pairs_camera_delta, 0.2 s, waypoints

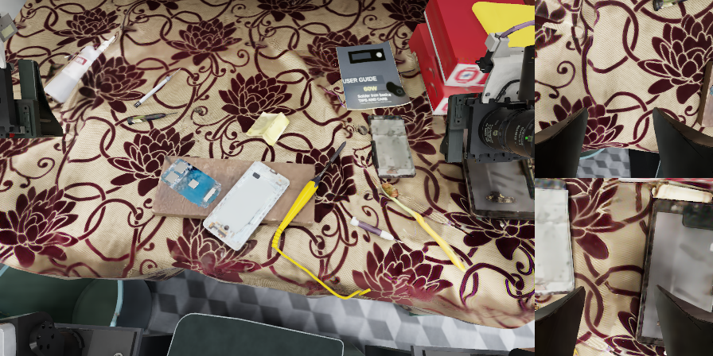R 335 -57 539, 9 -25 97, 99 -5 -10, 66. L -355 -78 488, 5 -15 99, 100 2 -4, 61. Camera 558, -3 -43 -90

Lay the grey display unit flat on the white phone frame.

R: position x=-44 y=-33 z=+20 rotation rx=-9.3 ry=-1.8 rz=+2.6 grip=+11 | L: position x=+0 y=+0 z=+0 rotation rx=+0.0 ry=+0.1 rz=-0.6 grip=-1
